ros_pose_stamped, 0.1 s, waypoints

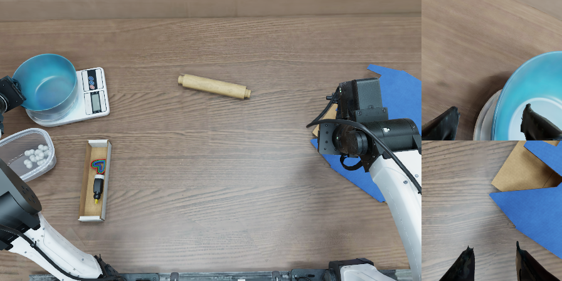R 298 -240 187, 39 -4 -92, -10 -100 1, 29. L 481 535 113, 76 16 -63, 36 -91 20, 44. Camera 26 22 900, 36 0 -93, -2 -100 -1
right_pose: {position: {x: 0.2979, y: -0.2395, z: 0.1867}, orientation: {x: 0.979, y: -0.047, z: 0.198, w: 0.013}}
right_gripper: {position: 0.0289}
left_pose: {position: {x: 0.4810, y: 0.5348, z: 0.1130}, orientation: {x: 0.879, y: 0.211, z: 0.429, w: 0.011}}
left_gripper: {position: 0.0440}

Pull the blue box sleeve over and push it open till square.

right_pose: {position: {x: 0.2951, y: -0.2718, z: 0.1838}, orientation: {x: 0.978, y: -0.066, z: 0.197, w: 0.010}}
right_gripper: {position: 0.0296}
left_pose: {position: {x: 0.4784, y: 0.5389, z: 0.1191}, orientation: {x: 0.878, y: 0.211, z: 0.429, w: 0.009}}
left_gripper: {position: 0.0444}
